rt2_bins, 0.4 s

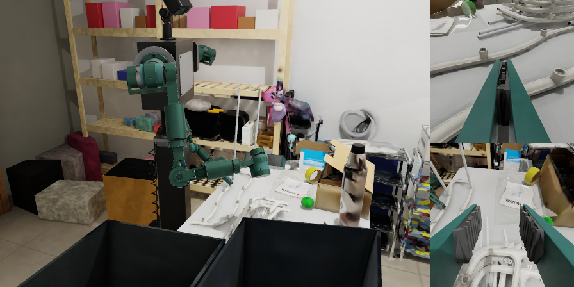R 457 -169 234, 16 83 -53, 98 -17 3, 38. L 264 52 35, 72 -60 -36, -64 -77 0, 0. Base. Head -15 58. Camera 438 -1514 821, -15 93 -34, 99 16 0

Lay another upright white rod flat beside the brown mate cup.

0 101 216 140 178 125 132 133 128 128 128 128 128 128 255 128 128 128 128 128
